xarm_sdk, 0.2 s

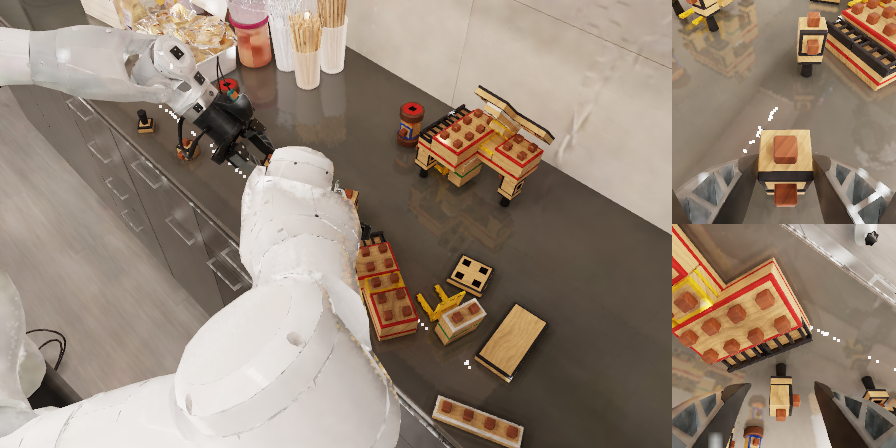R 477 -61 132, 42 26 -87, -53 85 0, 44. L 533 164 78, 37 -60 -71, -85 -52 0, 31. Camera 133 -458 807, 42 46 -78, 74 -67 0
right.set_servo_cartesian([476.8, -61.1, 131.9, 179.8, 29.7, -148.4])
right.set_gripper_position(489)
left.set_servo_cartesian([532.8, 163.6, 78.0, -179.9, -45.0, -58.4])
left.set_gripper_position(343)

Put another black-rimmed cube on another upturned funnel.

right.set_servo_cartesian([476.8, -61.0, 131.9, 179.7, 29.7, -148.5])
right.set_gripper_position(496)
left.set_servo_cartesian([532.8, 163.5, 75.2, -179.8, -45.1, -58.4])
left.set_gripper_position(0)
